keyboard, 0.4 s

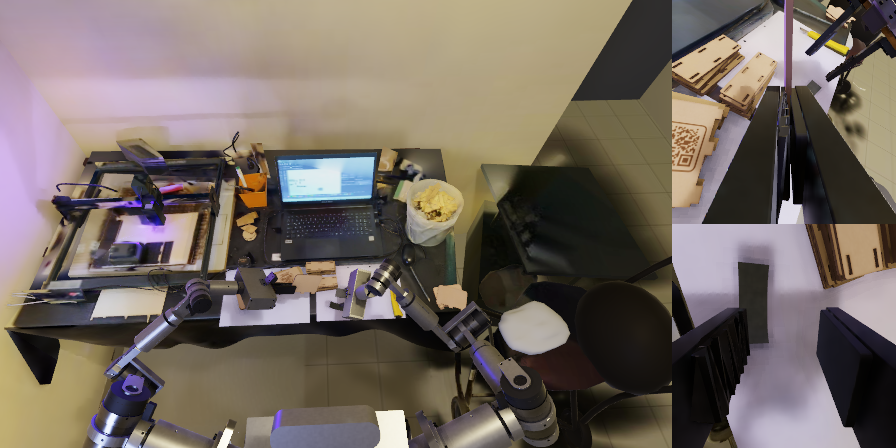R 43 1202 519, -23 92 30, 19 -26 95, 39. L -135 1137 525, 82 52 24, 44 -31 -84, 2. Camera 1263, 1 83 56, 100 -1 0

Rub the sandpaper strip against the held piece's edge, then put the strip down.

R> a2 f6 s2 k6 e1 l1 L> a5 f2 s1 i5 e4 j3 x2
